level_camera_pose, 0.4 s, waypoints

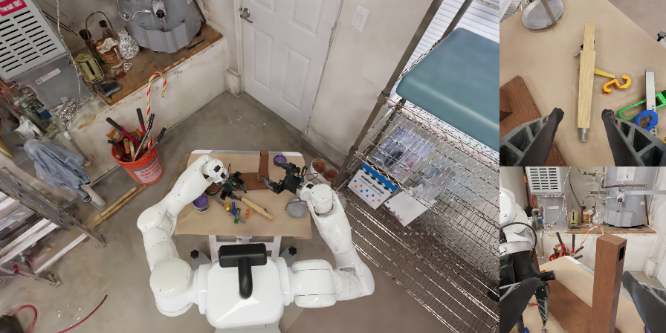R 108 1015 574, -70 30 65, 68 1 73, 85. L -19 1205 542, 53 84 -15, -52 18 -84, 46. Camera 1283, 2 86 50, 100 -2 0
R527754394430530565568501573085 L495801385553584485448518416046

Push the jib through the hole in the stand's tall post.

R527753394429530564567500574085 L497802385551584483444517419045
